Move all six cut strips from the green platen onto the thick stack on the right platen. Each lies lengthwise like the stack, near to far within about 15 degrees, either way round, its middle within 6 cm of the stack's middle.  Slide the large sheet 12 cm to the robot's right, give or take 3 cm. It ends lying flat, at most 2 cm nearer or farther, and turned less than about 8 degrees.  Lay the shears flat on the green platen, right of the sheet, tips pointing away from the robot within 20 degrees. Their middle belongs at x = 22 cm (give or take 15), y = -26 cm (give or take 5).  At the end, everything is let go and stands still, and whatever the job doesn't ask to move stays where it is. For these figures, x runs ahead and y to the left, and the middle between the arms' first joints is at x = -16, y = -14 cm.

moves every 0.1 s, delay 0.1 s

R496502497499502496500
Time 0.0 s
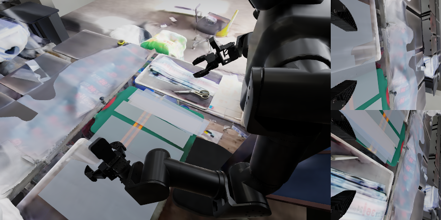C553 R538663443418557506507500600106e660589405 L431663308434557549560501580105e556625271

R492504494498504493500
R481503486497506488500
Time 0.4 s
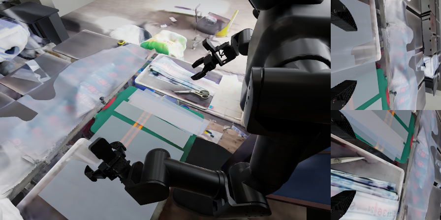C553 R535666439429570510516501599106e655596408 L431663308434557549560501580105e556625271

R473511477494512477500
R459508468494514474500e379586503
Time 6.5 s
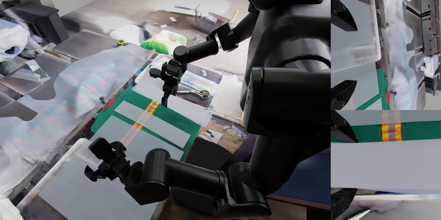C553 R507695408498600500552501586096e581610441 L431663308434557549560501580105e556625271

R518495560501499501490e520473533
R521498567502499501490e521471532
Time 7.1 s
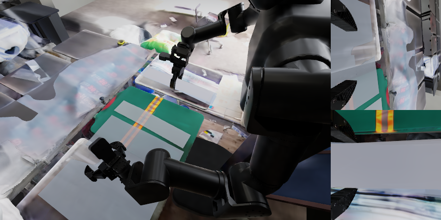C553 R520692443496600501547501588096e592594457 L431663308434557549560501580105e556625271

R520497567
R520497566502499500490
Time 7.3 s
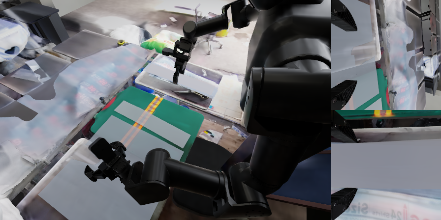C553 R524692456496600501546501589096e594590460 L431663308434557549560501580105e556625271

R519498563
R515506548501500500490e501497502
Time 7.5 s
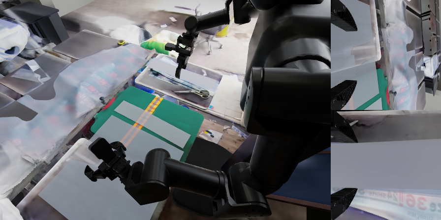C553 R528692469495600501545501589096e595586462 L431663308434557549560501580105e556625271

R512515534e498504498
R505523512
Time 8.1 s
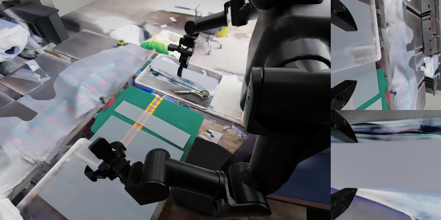C553 R532702481495600502545500589096e592589461 L431663308434557549560501580105e556625271

R500503501501500500510
R501501500500500500509
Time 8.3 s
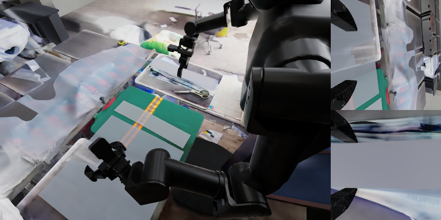C553 R532703481495600502545500589099e592589461 L431663308434557549560501580105e556625271

R501501500500500500505
hold
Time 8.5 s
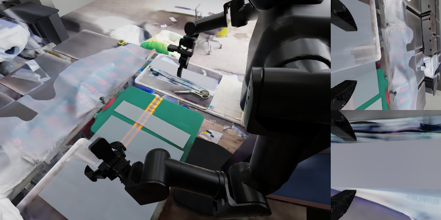C553 R532703481495600502545500589105e592589461 L431663308434557549560501580105e556625271

hold
hold
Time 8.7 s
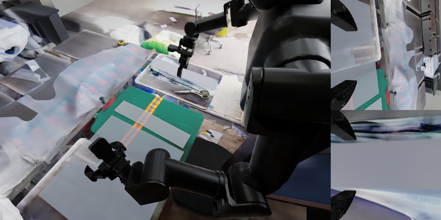C553 R532703481495600503545500589106e592589461 L431663308434557549560501580105e556625271

hold
R500493500
R500486500
R498474498
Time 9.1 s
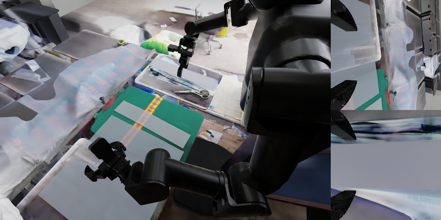C553 R532701480495600502545500589106e593589461 L431663308434557549560501580105e556625271

R496466494
R488475478
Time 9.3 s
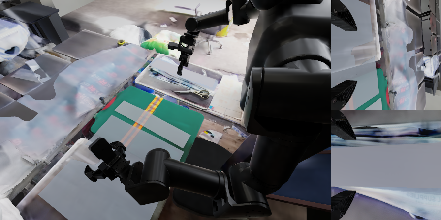C553 R532696479496600502545500589106e594587462 L431663308434557549560501580105e556625271

R482488463500501500500
R477498446
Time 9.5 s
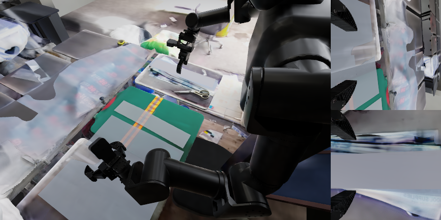C553 R529691475496600504546499589106e595586462 L431663308434557549560501580105e556625271

R473499441499501500500
R473500438
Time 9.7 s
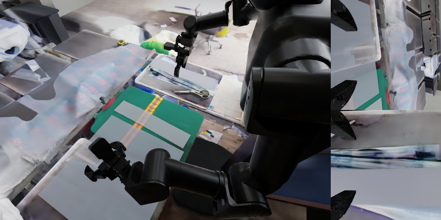C553 R524691464497600504547498588106e594590460 L431663308434557549560501580105e556625271

R473500438498501501500e487530478
R474500438e485530475
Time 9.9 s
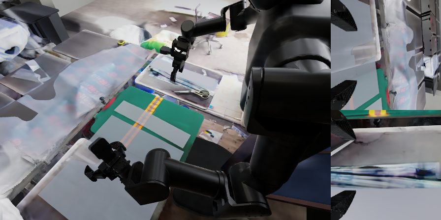C553 R519691452497600504547498588106e591595457 L431663308434557549560501580105e556625271

R473500437498501500500
R472499439499501500500
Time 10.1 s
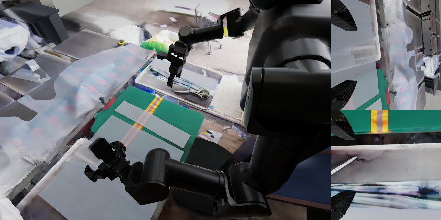C553 R514691440497600503548499588106e588601452 L431663308434557549560501580105e556625271

R472499437498501500500
R473498437
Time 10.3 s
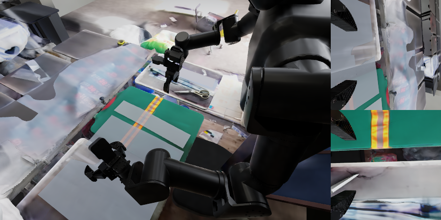C553 R508691427497600503549499587106e583606446 L431663308434557549560501580105e556625271

R473499438499501500500
R473500440
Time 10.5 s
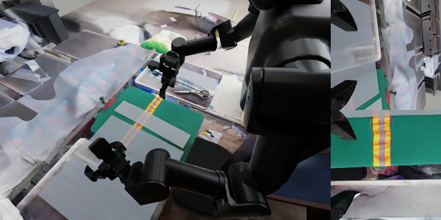C553 R502690415497600502550500587106e578610440 L431663308434557549560501580105e556625271

R474499439499501499500e467506471
R474500440e465502471
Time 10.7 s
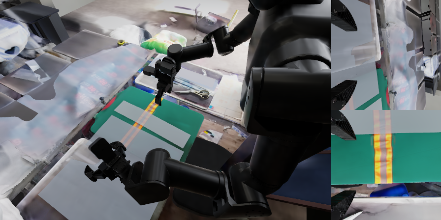C553 R497691402498600502551500586106e572612433 L431663308434557549560501580105e556625271

R473501442500501500500
R475508447
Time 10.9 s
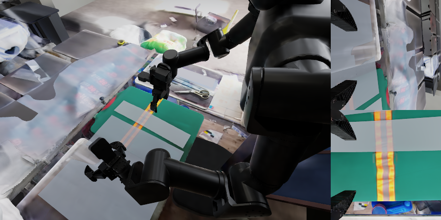C553 R491691390498600501552500585106e565613427 L431663308434557549560501580105e556625271

R478514453
R485514471e473490482
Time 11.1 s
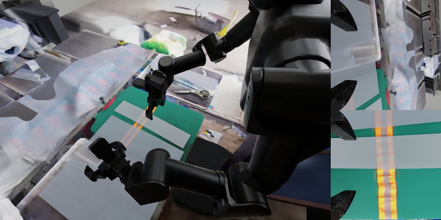C553 R486693379498600501553500585106e559613419 L431663308434557549560501580105e556625271

R491511483e479488493
R495506499
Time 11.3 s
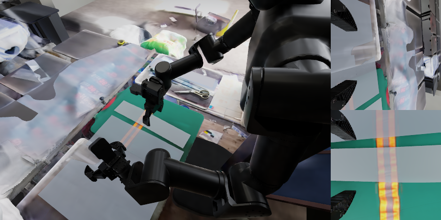C553 R483695373498600500553501585106e554612416 L431663308434557549560501580105e556625271

R499502499
hold
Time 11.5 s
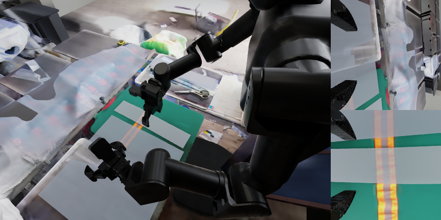C553 R483696373498600501553500585106e553610415 L431663308434557549560501580105e556625271

hold
hold
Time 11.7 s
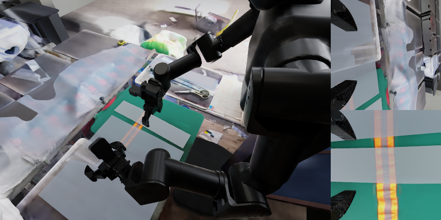C553 R483696373498600501553500585106e553610415 L431663308434557549560501580105e556625271

R500506500
R500512500
R502520501
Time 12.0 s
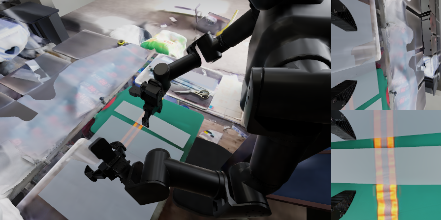C553 R483698373498600501553500585106e552610415 L431663308434557549560501580105e556625271

R502524501500501499500
R502520501e492495497
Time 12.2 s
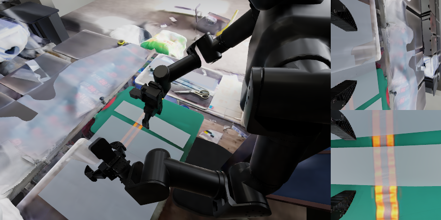C553 R483704373498600500553501585106e551610413 L431663308434557549560501580105e556625271

R501513502e492494500
R499508504
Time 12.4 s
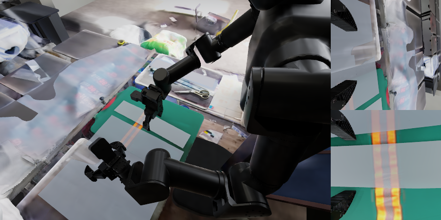C553 R483706373498600500554501584106e550609413 L431663308434557549560501580105e556625271

R501508502
R500504500501499500495
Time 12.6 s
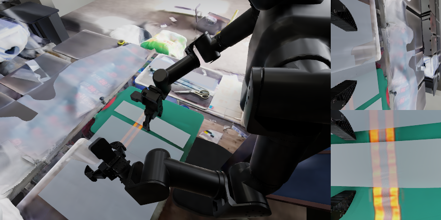C553 R483708373499600501554500584106e549609413 L431663308434557549560501580105e556625271

R500500501501499500495
R500497501500500500492
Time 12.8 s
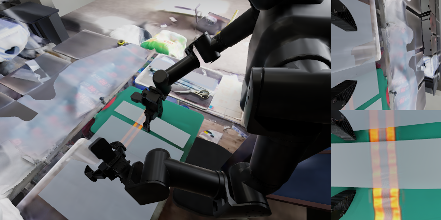C553 R483708373499600501553500585104e549609412 L431663308434557549560501580105e556625271

R500497500500500500494
R500498501500500500487e497495506
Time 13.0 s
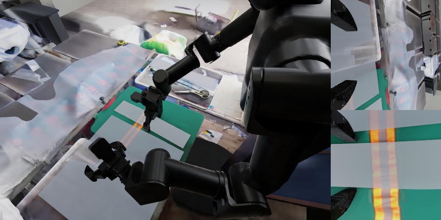C553 R483708373499600501553500585100e549609412 L431663308434557549560501580105e556625271

R500498501500500500489e496495506
R500492503501499500492
